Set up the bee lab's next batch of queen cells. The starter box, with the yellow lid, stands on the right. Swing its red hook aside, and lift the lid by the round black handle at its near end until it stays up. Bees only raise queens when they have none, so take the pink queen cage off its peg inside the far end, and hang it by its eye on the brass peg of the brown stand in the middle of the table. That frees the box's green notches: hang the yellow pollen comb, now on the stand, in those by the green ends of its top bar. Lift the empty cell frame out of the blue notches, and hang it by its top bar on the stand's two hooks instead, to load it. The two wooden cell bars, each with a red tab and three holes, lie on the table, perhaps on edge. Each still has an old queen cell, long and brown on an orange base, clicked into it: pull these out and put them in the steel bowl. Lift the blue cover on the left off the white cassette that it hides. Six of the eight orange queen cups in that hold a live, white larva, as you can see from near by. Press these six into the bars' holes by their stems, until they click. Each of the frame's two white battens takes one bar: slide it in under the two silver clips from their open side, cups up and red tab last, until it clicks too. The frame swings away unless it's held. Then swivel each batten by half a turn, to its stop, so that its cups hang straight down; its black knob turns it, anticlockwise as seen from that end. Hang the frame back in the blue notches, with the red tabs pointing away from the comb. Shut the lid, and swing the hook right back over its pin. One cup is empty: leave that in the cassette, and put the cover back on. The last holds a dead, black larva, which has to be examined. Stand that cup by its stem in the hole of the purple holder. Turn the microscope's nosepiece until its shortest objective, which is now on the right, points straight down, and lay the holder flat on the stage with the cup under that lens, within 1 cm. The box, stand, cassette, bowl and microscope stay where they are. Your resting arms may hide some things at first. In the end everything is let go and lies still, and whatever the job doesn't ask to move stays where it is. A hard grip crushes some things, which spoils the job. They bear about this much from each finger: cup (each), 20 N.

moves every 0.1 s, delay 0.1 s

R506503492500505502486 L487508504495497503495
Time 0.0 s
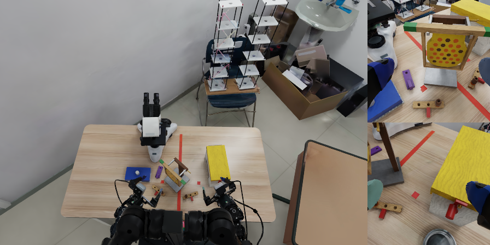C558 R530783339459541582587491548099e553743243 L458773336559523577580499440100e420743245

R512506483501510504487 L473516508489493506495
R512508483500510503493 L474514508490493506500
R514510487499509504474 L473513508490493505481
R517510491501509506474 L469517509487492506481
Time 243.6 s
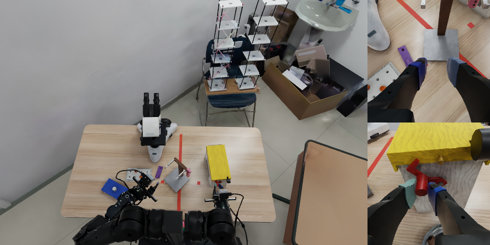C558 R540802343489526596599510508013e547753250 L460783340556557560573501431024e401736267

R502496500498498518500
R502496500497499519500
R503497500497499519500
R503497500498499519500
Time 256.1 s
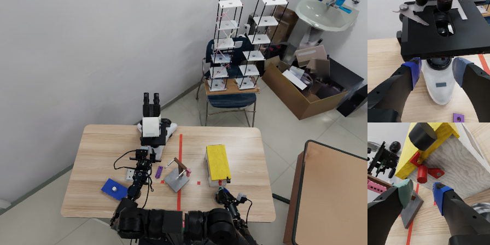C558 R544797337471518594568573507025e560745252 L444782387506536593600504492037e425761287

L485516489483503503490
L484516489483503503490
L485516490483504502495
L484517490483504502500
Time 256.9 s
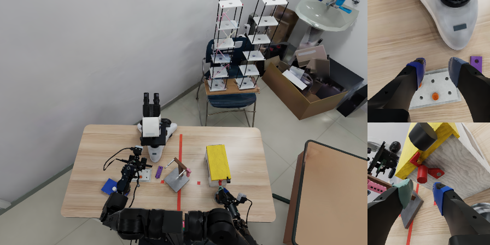C558 R544797337471518594568573507025e560745252 L433798376510578562597505478027e416755292

L480522487482503503500
L481523486482503503500
L481523486483502503500
L483520488485501502500
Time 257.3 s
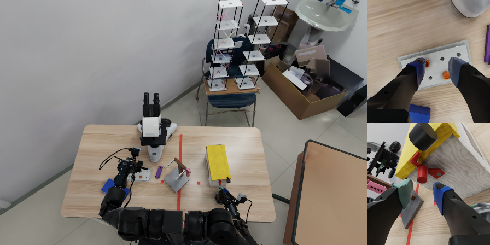C558 R544797337471518594568573507025e560745252 L426808371509591540596503472027e415752297

L486516490488501501500
L493509494494501500500
L497509498498506500500
L499511500500510500500
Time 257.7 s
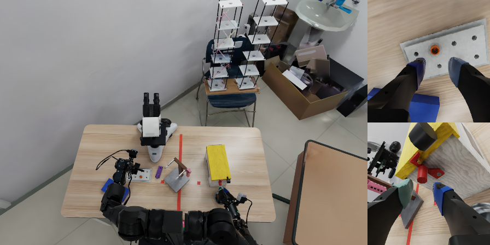C558 R544797337471518594568573507025e560745252 L422813367508596527595501468027e416751301

L498511501500510500500
L498506501500505500500
L498504501500504500500
L499506501500506501500
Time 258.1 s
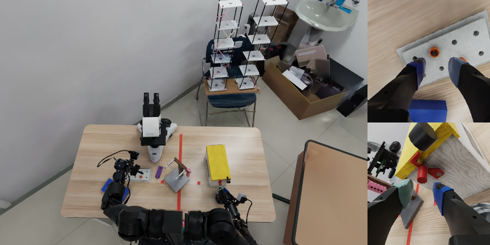C558 R544797337471518594568573507025e560745252 L422817367512596526590500457027e417751302

L499507501500507501500
L499507501500507500500
L498506501500506500500
L498503500
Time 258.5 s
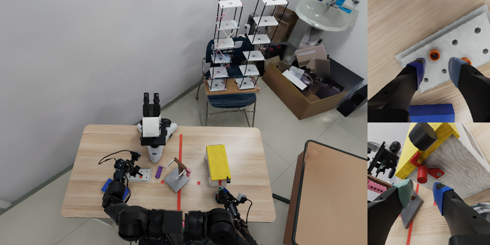C558 R544797337471518594568573507025e560745252 L422820367514596524585501448027e418750304

hold
hold
hold
L499507501
L500514501
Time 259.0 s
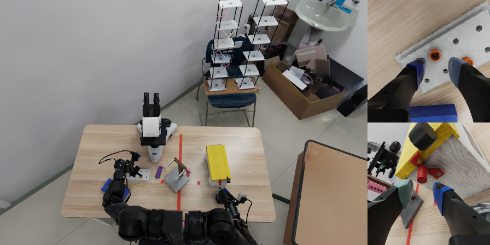C558 R544797337471518594568573507025e560745252 L422821367514596524584501446027e418750305

L500515499
L499512499
L498505501
hold
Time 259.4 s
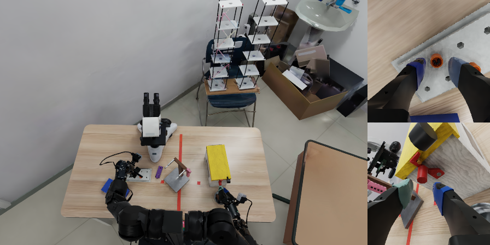C558 R544797337471518594568573507025e560745252 L422826367514596524584501446027e420751307

L500500501500500500495
L500500500500500500495
L500500500500500500490
L500500500500500500490
